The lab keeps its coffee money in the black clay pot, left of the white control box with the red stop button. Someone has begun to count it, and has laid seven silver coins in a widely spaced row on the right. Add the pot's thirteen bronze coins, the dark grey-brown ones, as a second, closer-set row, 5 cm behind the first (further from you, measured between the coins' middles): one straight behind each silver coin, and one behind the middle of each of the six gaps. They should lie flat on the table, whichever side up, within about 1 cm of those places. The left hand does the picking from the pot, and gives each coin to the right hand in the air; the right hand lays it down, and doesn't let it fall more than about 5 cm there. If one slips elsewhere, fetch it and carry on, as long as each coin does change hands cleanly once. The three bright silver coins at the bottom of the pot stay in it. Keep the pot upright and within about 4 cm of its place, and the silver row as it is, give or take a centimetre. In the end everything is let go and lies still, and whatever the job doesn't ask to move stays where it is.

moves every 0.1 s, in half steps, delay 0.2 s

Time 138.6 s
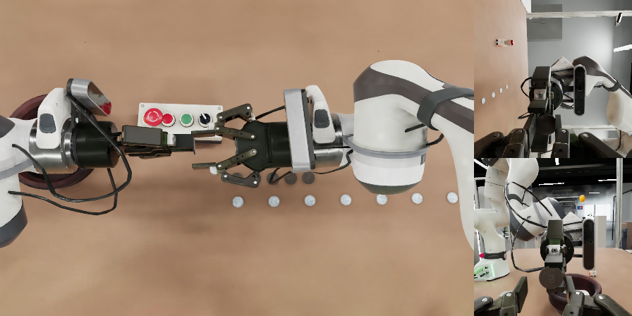C579 R486660284400500494494500600050e587567218 L488656286600498501498400500027e365569225

R513490502 L496512504
R512492499 L496508504
R509492496 L496506507
R506492492 L497506505
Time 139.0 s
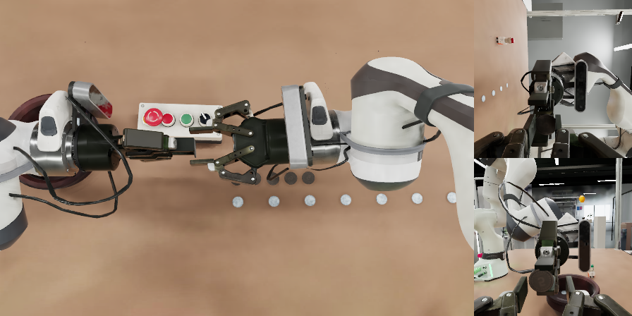C579 R486659286400500495495500600050e587567219 L488657285600499501499400500027e365569225

R504492491 L500504504
R505492489
R505494489
R505496489
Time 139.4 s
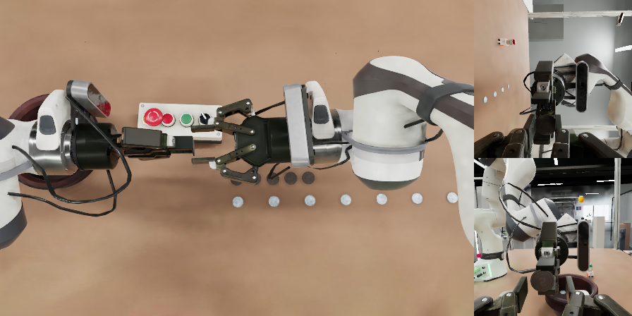C579 R487659286400500495495499600050e587567219 L487657286600500502500400500027e365569225

R504498491
R503498495
hold
hold
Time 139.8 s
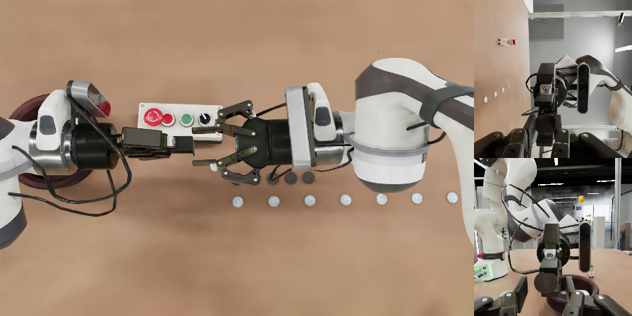C579 R487658285400500495495499600050e588566218 L487657286600500502500400500027e365569225

hold
hold
hold
R499502502498500499460
R500502500498500499460
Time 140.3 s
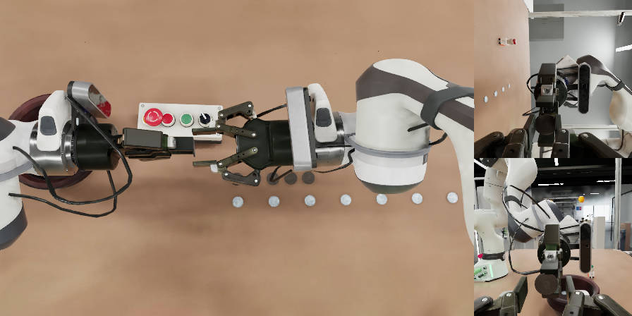C579 R487658285400500495495499600050e588566217 L487657286600500502500400500027e365569225

R500502500498500499460
R499502502498500499468
R499502502498500499472
R499502502498500499472
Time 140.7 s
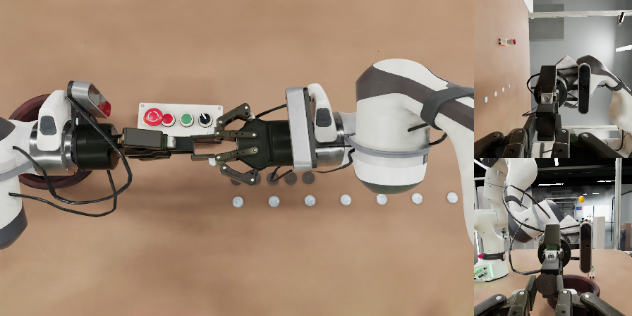C579 R487658285400500495495499600028e588566217 L487657286600500502500400500027e365569225

R499502502498500499472
hold
L502500501500502500514
L502500501500502500511
R529504501500500491490 L470502501498502508511
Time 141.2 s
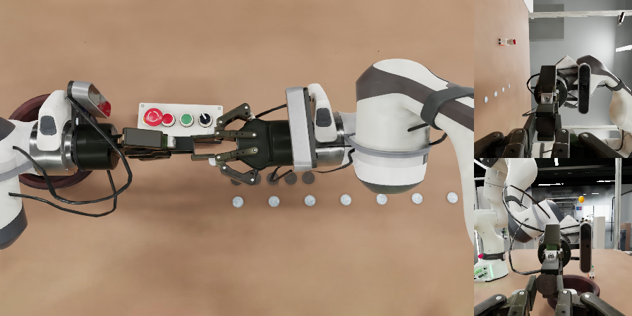C579 R487658285400500495495500600028e588566217 L487657286600500502500400500027e365569225

R559506503500500482490 L441504502498504517507
R569506501504500479490 L427506499497504519500
R586504498505500469490 L408500496495504529500
R592506490505500460490 L394500489492504538500
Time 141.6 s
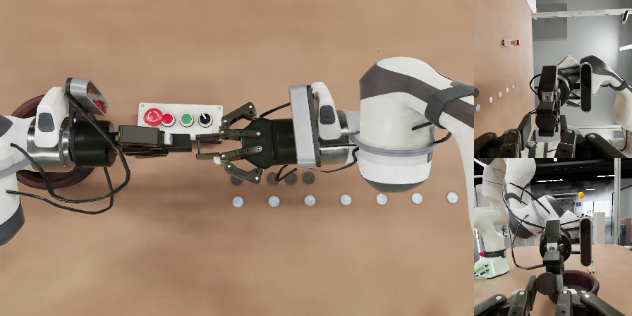C579 R491660286400504495495502600028e589566216 L485659287600504501504400499038e364568224

R572504487506500465490 L409496481490504533500
R572504485507500463490 L403496480491502536500
R579512481505498458490 L396504479491504540500
R564516483505498464490 L412510478490504533500
